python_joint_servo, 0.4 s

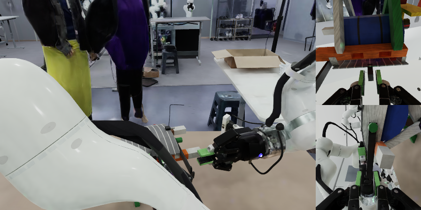R joints 18 9 -17 -133 78 80 -59, 401 -124 178, -29 96 -3, 12 1 -99, 25. L joints -34 27 -46 -130 107 60 37, 377 -1 192, 93 28 25, -29 96 1, 23. Camera -90 -28 567, 90 3 -44, 3 -100 -2
right.servo_j([0.319, 0.155, -0.296, -2.319, 1.353, 1.397, -1.035])
right.gripper.move(0.025)
left.servo_j([-0.593, 0.471, -0.798, -2.271, 1.871, 1.039, 0.643])
left.gripper.move(0.023)

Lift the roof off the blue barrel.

right.servo_j([0.327, 0.183, -0.278, -2.326, 1.394, 1.381, -1.032])
right.gripper.move(0.024)
left.gripper.move(0.022)
